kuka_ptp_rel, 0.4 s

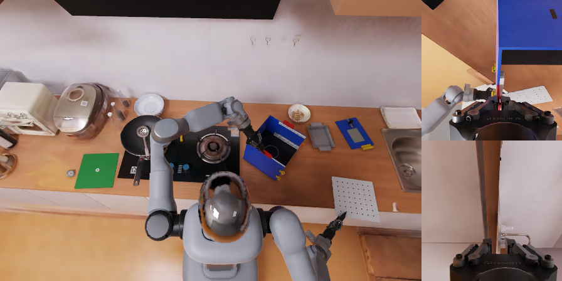R joints 47 -69 -127 96 -30 -11 49, 100 -671 -7, 68 -73 -1, 0 -1 100, 21. L joints 146 84 -99 -66 108 -1 -68, 379 -239 209, -50 -58 -64, 76 -65 0, 6. Camera -138 24 1257, 49 1 -87, -2 -100 -2

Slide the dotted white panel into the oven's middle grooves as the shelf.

R: PTP_REL {A1 0.20, A2 -0.01, A3 -0.01, A4 0.08, A5 0.09, A6 -0.37, A7 -0.03}
R: GRIP(0.0)
L: GRIP(0.0)
